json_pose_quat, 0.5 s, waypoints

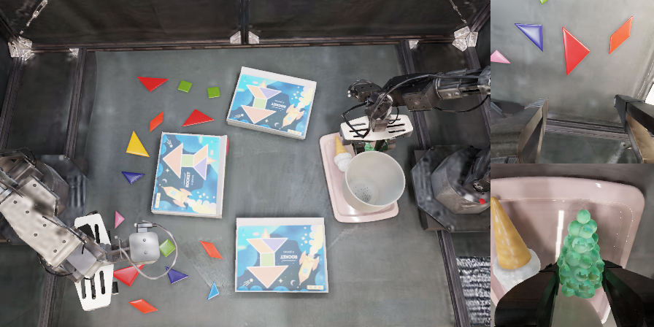R 88 -277 24, -18 -3 -98, 9 -100 1, 29. L -171 276 134, 1 2 -100, -98 -21 -1, 62. Camera -279 25 918, 37 -1 -93, -3 -100 0
{"right": {"position": [0.088, -0.277, 0.024], "rotation": [0.009, 0.995, 0.047, -0.091], "gripper": 0.029}, "left": {"position": [-0.171, 0.276, 0.134], "rotation": [0.008, -0.776, 0.630, 0.003], "gripper": 0.062}}

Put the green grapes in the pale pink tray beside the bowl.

{"right": {"position": [0.087, -0.277, 0.023], "rotation": [0.012, 0.995, 0.047, -0.093], "gripper": 0.021}}
